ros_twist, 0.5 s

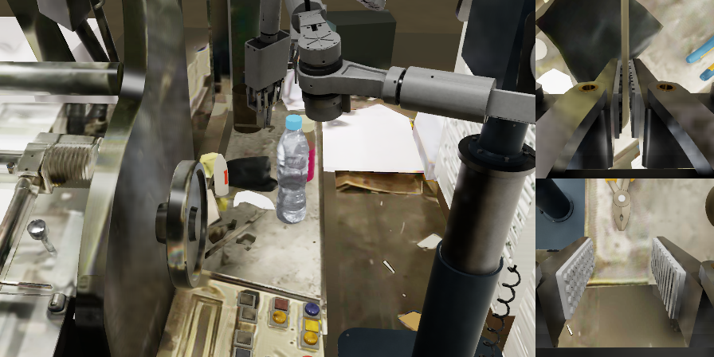R 358 -385 111, 1 43 -90, 100 0 1, 40. L 452 -65 146, 6 -14 -99, -64 -77 7, 4. Camera 381 1021 699, 5 -84 -55, -100 -6 0

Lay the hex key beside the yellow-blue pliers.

right_twist: {linear: {x: 0.000, y: 0.000, z: 0.000}, angular: {x: 0.00, y: 0.00, z: 0.00}}
right_gripper: {position: 0.042}
left_twist: {linear: {x: -0.047, y: -0.193, z: -0.107}, angular: {x: -0.33, y: -0.29, z: -0.88}}
left_gripper: {position: 0.000}
